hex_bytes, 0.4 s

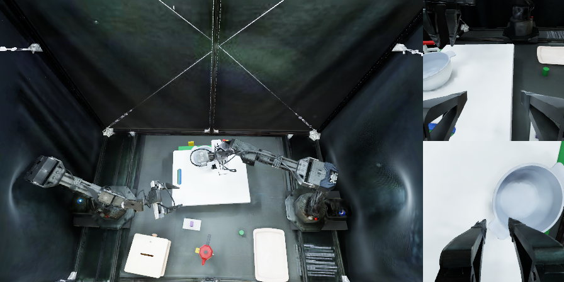R 23 1030 383, -37 93 2, -23 -11 97, 25. L -120 1031 235, 91 35 22, 20 9 -97, 66. Camera 1239, 2 90 44, 100 -2 0

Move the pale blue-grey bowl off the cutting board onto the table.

8057FF87780080080099A800800800800800800000
